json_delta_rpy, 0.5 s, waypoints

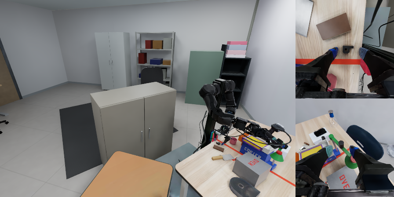R 477 -65 263, 50 72 -49, 82 -57 -1, 47. L 127 -48 15, -1 -42 -91, -100 3 0, 59. Camera 590 -1112 843, -76 52 -39, 56 83 0

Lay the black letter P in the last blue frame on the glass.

{"right": {"position": {"x": 1.3, "y": 0.0, "z": 2.7}, "rotation": {"roll": 0.0, "pitch": -0.3, "yaw": -0.2}, "grip": 0.51}, "left": {"position": {"x": 0.9, "y": -0.3, "z": 0.1}, "rotation": {"roll": 0.0, "pitch": -0.3, "yaw": -0.3}, "grip": 0.56}}
